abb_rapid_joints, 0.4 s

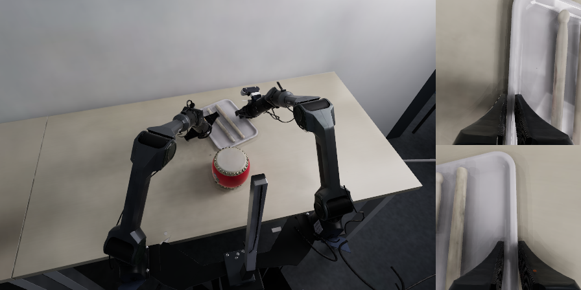R joints 7 135 -93 44 29 -42, 542 -180 18, 46 38 -80, 30 -92 -27, 14. L joints -32 135 -100 -2 30 -54, 482 1 22, 43 -26 -87, 30 -87 40, 8. Camera -292 105 895, 61 -12 -78, -20 -98 0
T_ROB_R: MoveAbsJ [6.8,135.1,-93.1,44.3,29.4,-42.4], vmax, fine, tool0;
T_ROB_R: g_MoveTo 14.1;
T_ROB_L: MoveAbsJ [-31.6,135.2,-99.9,-2.3,29.9,-54.0], vmax, fine, tool0;
T_ROB_L: g_MoveTo 7.5;

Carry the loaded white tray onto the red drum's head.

T_ROB_R: MoveAbsJ [7.0,133.4,-94.0,40.5,31.1,-38.3], vmax, fine, tool0;
T_ROB_R: g_MoveTo 0.0;
T_ROB_L: MoveAbsJ [-31.5,134.0,-101.5,-2.1,33.2,-54.2], vmax, fine, tool0;
T_ROB_L: g_MoveTo 0.0;
